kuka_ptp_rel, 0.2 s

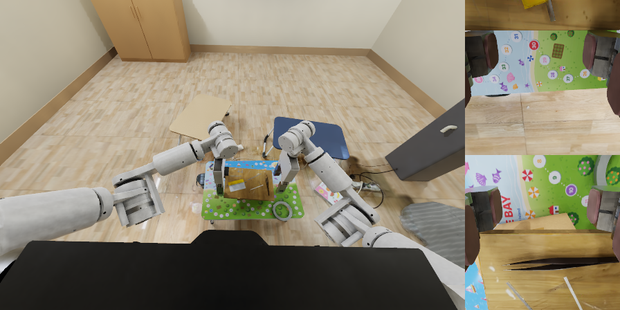R joints 134 -94 51 70 24 -107 -49, 502 -281 101, 0 -1 -100, -100 6 0, 101. L joints -125 -109 152 -65 -23 98 27, 474 54 111, -1 0 -100, -100 6 0, 101. Torso joints 39. Base. Camera 65 -3 962, 59 0 -80, 2 -100 2

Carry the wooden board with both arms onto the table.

R: PTP_REL {A1 0.03, A2 -0.22, A3 -0.09, A4 -0.13, A5 -0.05, A6 0.00, A7 0.18}
L: PTP_REL {A1 -0.23, A2 -0.36, A3 0.00, A4 0.59, A5 0.00, A6 -0.15, A7 0.03}
